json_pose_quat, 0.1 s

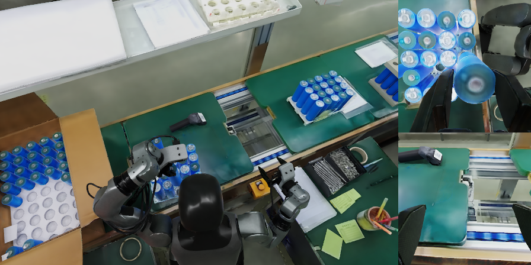R 238 -275 156, 88 38 -28, 38 -92 -3, 82. L 194 95 295, 3 -36 -93, -99 -17 3, 37. Camera -89 18 1059, 48 -2 -88, -7 -100 -1
{"right": {"position": [0.238, -0.275, 0.156], "rotation": [0.130, -0.787, -0.146, -0.585], "gripper": 0.082}, "left": {"position": [0.194, 0.095, 0.295], "rotation": [0.130, 0.753, -0.632, 0.130], "gripper": 0.037}}

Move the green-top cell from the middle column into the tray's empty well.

{"left": {"position": [0.209, 0.105, 0.302], "rotation": [0.120, 0.778, -0.599, 0.148], "gripper": 0.022}}
